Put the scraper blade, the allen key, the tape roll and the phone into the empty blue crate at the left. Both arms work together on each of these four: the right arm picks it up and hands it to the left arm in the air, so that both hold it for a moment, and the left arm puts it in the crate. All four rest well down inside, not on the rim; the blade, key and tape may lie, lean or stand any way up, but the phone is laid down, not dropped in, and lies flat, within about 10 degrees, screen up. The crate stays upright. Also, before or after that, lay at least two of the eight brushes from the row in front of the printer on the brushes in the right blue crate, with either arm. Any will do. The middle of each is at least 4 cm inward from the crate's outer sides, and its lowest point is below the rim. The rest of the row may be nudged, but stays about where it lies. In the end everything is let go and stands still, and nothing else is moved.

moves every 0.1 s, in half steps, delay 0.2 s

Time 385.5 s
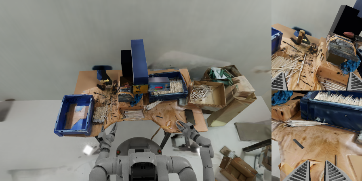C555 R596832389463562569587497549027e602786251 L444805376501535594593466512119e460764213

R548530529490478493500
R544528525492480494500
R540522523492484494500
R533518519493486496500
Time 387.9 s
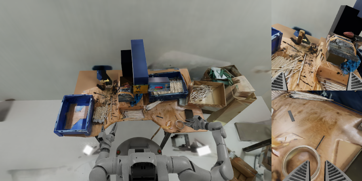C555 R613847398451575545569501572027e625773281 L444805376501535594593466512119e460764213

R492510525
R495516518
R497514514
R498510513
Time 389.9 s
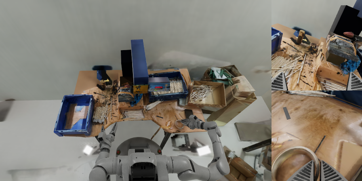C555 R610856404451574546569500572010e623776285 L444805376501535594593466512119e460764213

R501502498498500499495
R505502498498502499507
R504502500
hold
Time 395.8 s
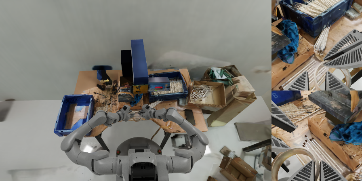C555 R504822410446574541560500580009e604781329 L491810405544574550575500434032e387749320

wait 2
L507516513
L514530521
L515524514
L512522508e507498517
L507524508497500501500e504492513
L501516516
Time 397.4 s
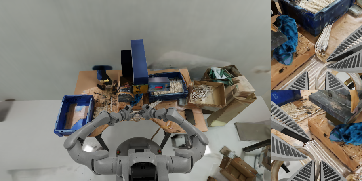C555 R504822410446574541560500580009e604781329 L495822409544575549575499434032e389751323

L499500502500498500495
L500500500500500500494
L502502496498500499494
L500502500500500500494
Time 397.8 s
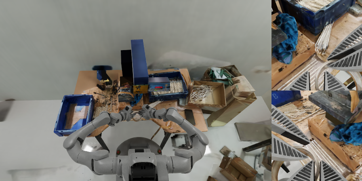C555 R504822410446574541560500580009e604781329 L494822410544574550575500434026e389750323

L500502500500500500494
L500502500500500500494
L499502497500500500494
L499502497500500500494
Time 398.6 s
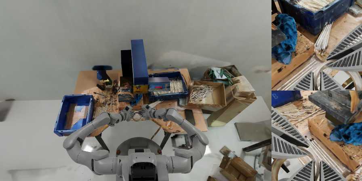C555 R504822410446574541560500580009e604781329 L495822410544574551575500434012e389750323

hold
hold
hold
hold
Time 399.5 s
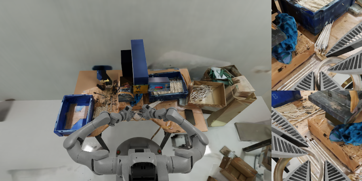C555 R504822410446574541560500580026e604781329 L494822410544574550575500434009e389750323

hold
hold
R504482497
R505464494
R513440496e517466524
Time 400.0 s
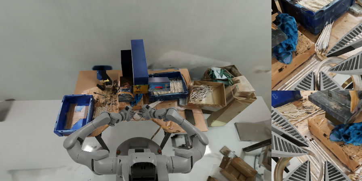C555 R505821410446574540560500580027e605779330 L494822410544574551575500434009e389750323

R519430494e526452529
R518448505
R543476508501508498540 L474496498498494499500
R566492498497512496540e557458476 L445494497498490499500
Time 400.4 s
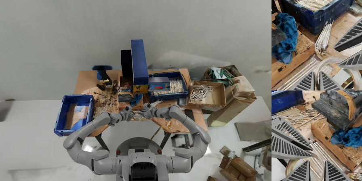C555 R507810408446574540560500580027e608774332 L494822410544575550575500434009e388749322

R555502497497510496540e557454476 L454494499500492500500
R551502506499510497540 L449498494500490500500
R550502503499510497537 L437492495500488500500
R553506498498512499520e546460463 L423494492500486500500
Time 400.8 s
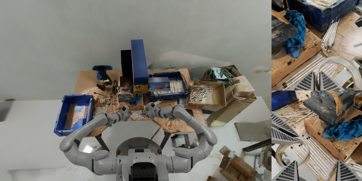C555 R517810408450576542565501576090e616767328 L485820410541574553579500439009e385744316

R538506497498508499507e540462471 L447498493500490500500
R541508499499508497500 L446500492497490501500e490482459
R546504499498510499500 L436494494498488499500e491472453
R554508496498510499500 L423516479495486502500
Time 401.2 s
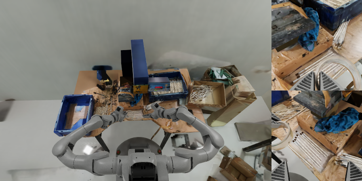C555 R525811407453576544569501572109e623761323 L474816411537573558584501446009e381736308

R538508497498508499500 L447518480495490502500
R540510496496508498500 L447506489497490501500
R547506497498510499500 L435496496498488499500e497510449
R554508496498510499500e516484463 L421522480492484498500e493558440
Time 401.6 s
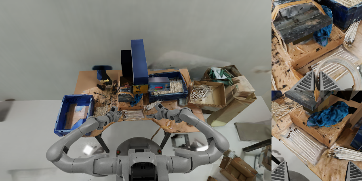C555 R533812407456577546574502568109e628757317 L462814411532572561588502452009e380730299

R537510494496506498500e505504478 L439544466488488501500
R540526484493508496500 L446536474489488499500
R545514491496510498500 L436504498498488499500e499564466
R555512497496510498500e515480463 L422500503498486499500e500566464
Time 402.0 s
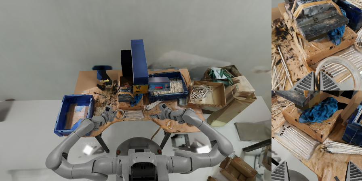C555 R541813406459578547577502563109e630754311 L450816409527574561591500459009e379737291

R538514492496506498500e501510476 L454502499496490498500
R540526484494508499500 L453500505498490499500
R545522487494510499500 L438494511500488500500
R555528485493510496500e493536474 L427496512500486500500
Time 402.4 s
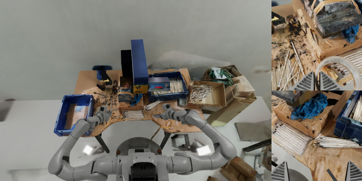C555 R550812407462578550581502559109e632753306 L438815410522574563594500467009e379744286

R535524484494506499500e484560487 L450500506498490499500
R533520488496508500500 L451500508498492499500
R544512493497510501500 L439496518500490500500
R554516492496510500500 L426494521499486502500
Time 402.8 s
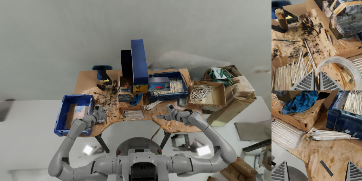C555 R558814405466580550584502554109e631757302 L426814413518574565597500474009e379745284

R535518489494508499500 L450494515500490500500
R534514490496508498500 L450490519500490500500
R546510494496510498500 L438490524500488500500e498482508
R554516492496510498500 L430488527500488500500
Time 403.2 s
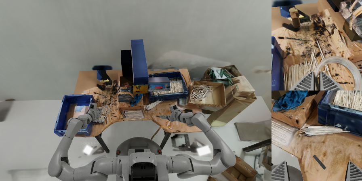C555 R566815405470581550587502549109e630761299 L414814416512574566598500482009e379744284

R539512495496508498500 L455490522500492500500
R536512491496508500500e506488479 L451488525502490501500
R547508495496510498500e508484475 L441486528503488499500
R554516492496510498500 L430484532503488499500
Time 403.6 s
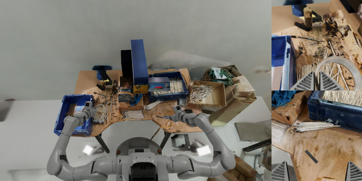C555 R575817404473582551590503543109e630763296 L403814420507575565599500489009e379741286

R537512494498506499500 L450486524502492501500
R536512491496508500500e505490482 L449484525502490501500
R546510494496510498500e507484481 L440486530502488501500e501502521
R553514493496510498500 L431480534503486499500e502504523
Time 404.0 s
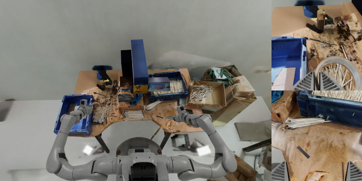C555 R583818403477583551592503538109e631762293 L392813424503575566600500496009e379739288

R537510494498506499500 L453478525503492499500
R537510494498508499500 L451480525502492501500
R547512497496510498500e506484483 L439486527502488501500
R555514497496512498500e507480481 L425476536504486500500e502502528
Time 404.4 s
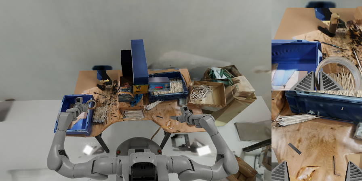C555 R591820402480584551594503533109e631760290 L381813428498576565600500503009e379739292

R537516494496506498500 L450476528504492500500e502512521
R536516496498506499500 L455480526503492499500
R546514501498510499500 L443490527501488498500
R552518500496512498500e504488488 L427480532503486499500
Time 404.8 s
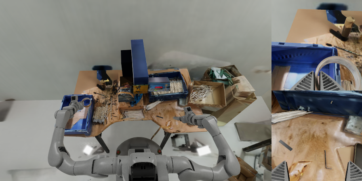C555 R599822402484585550596502528109e632759287 L370812433493575566599500510009e379739297

R537512499498508499500e505484489 L450472528504490500500
R537518499498506499500 L457494527504492500500e504516522
R547524500496508498500 L456530525502492501500e507528526
R552524504496510498500 L464546522501492498500
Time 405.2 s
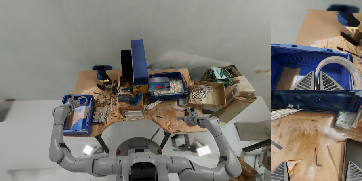C555 R607825402487586550598502522109e632758286 L357812437487575565598501518009e380739302

R547530504498510499500 L478546520504494497500
R546532506498510499500 L490554515
R546534503498510499500 L498564508
R546536508498510499500 L500570504
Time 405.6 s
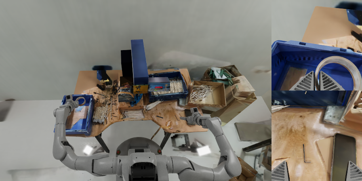C555 R616830403491587549599502516109e632758286 L353821440485575565598500521009e381743306

R541538508498508499500 L500572504
R542536510499508497500 L501572503
R538532513499508497500 L503562504e512536508
R536526514499506497500 L502552505e512532508
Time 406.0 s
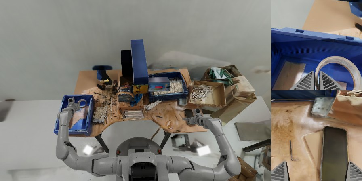C555 R625839403494588548600501509109e632758286 L352838441486575565598500521009e383750308

R531518514501506498500 L504542505
R526514511e495518511 L503532504
R519512507500504500500e493524510 L499520506
R512506508 L500516504
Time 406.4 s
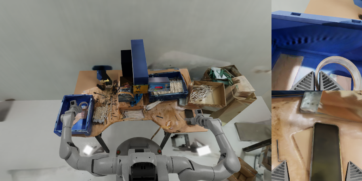C555 R631844405497588547600500506109e632758287 L353847440486575565598500521009e385754309

R513506509 L499510506
R513508505501502498500 L499508506
R511504505e495518506 L499506506
R512506504e492520507 L499504506
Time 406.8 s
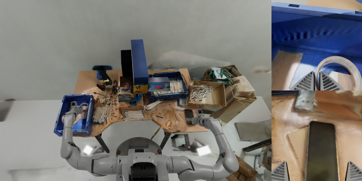C555 R633846406498588547600501504109e631761288 L353851440486575565598500522009e385756310

R504506502499502502500 L499504506
R505506503 L500508504
R508506502 L501508503
R505502503 L502506501500500500518
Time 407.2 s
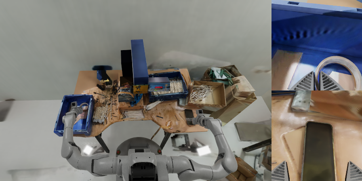C555 R635847406498588547600500503109e630763289 L352852441486574565598500522009e386757310

R503500504e495508504 L501504498500500500517
Re496510503 L500500500500500500511
hold
L499496502
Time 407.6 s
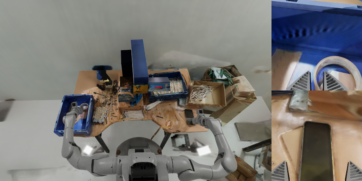C555 R636847407499588547600500502109e630763289 L353854441486575565598500521024e386757311

L499496502
L499496502
L499496502
L499496502
L499496502
L497496501
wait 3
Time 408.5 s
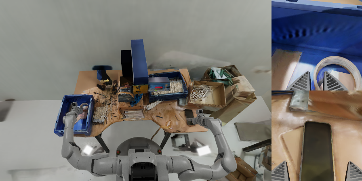C555 R635848407499588547600500503109e630764290 L353853441486575565598500521025e386757310

hold
R502516510 L500478500
R501534521 L501454498
R505522530 L501444494
R508504529e491518518 L500450491
R508502520e489522512 L500460491
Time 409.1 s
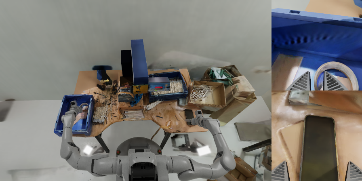C555 R634854408498589546600501503109e629765291 L352845442486574566598500522025e385754309

R499508511 L501468494
R499506506 L501480494
R503506504 L502482496
R504508502 L502484496
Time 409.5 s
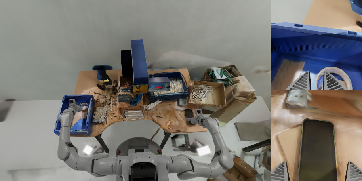C555 R635855410498588547600500503109e628768293 L352838441486574566598500522025e383752307

R503506504 L502484496
R502504505 L501486498
R502504505 L502490496
R504502506e493512505 L502490496
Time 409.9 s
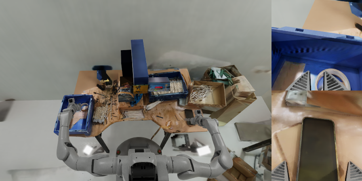C555 R635857410498589546600500503109e627769293 L352835440485574565598500522025e383750306

R504502505e494512504 L501490498
R501502503 L502492496
R504498505 L501494498
R504498505501502498495
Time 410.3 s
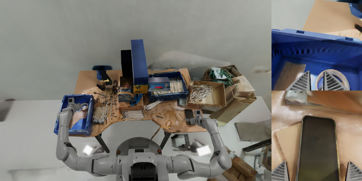C555 R635858410498589547600500503109e627770293 L352833440486574565598500522025e382749306

R503498504501500498495
R501498503500500500490
R502498501500500500490
R504498502500500500490
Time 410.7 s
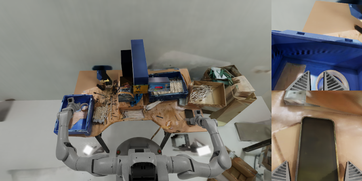C555 R635858410499588547600500503100e627771293 L352832440485574565598500522025e382749306

R504498500500500500490
R504498500500502500490
R506498501500502500490
R504498502500500500490
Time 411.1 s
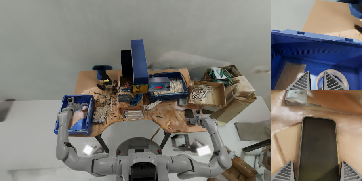C555 R635858410499588547600500503082e627770294 L352832440485574565598500522025e382749306

R501496503500500500490
R504496502501500498495
R504498502501502498495
R504498502502502501495
